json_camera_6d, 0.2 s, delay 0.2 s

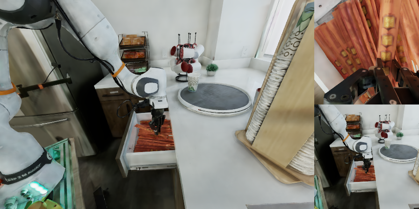R 3 155 666, 1 95 32, 55 -27 79, 20. Camera 400, -8 -86 -50
{"arm": {"position": [0.003, 0.155, 0.666], "rotation": [-0.834, -0.170, 0.525, 0.552, -0.268, 0.790], "gripper": 0.020}}

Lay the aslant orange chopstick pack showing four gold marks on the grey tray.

{"arm": {"position": [0.006, 0.156, 0.667], "rotation": [-0.841, -0.169, 0.514, 0.541, -0.270, 0.796], "gripper": 0.000}}
